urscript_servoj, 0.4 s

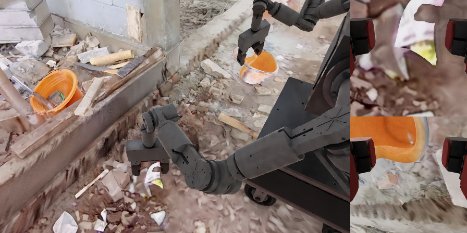R joints -46 53 60 -89 19 117 -140, 470 -625 220, 9 -48 -87, 51 77 -37, 106. L joints -127 -76 142 -61 -41 67 19, 567 328 50, 15 -17 -97, -81 -59 -3, 106. Camera 135 823 1058, 37 -61 -70, -84 -54 2
servoj([-0.8009, 0.9313, 1.0544, -1.5559, 0.3248, 2.0429, -2.4370]) # right
rq_move(0) # right
servoj([-2.2213, -1.3200, 2.4744, -1.0608, -0.7120, 1.1628, 0.3292]) # left
rq_move(0) # left

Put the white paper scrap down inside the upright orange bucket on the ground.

servoj([-2.2285, -1.3590, 2.4735, -0.9674, -0.7140, 1.1147, 0.3837]) # left
